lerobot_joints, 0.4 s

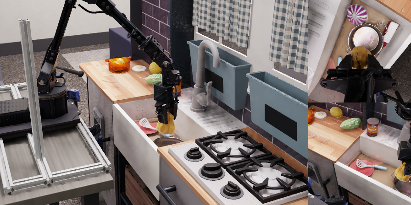R joints -25 22 23 1 43 -143, 294 -135 162, 3 -2 -100, -88 -47 -2, 32. Camera -195 -1134 697, 37 83 -41, 91 -41 0
{"j1.pos": -24.6, "j2.pos": 22.2, "j3.pos": 22.6, "j4.pos": 0.8, "j5.pos": 43.1, "j6.pos": -143.5, "grip.pos": 61}

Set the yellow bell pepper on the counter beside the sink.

{"j1.pos": -21.6, "j2.pos": 19.4, "j3.pos": 25.2, "j4.pos": 0.3, "j5.pos": 43.3, "j6.pos": -134.9, "grip.pos": 0}
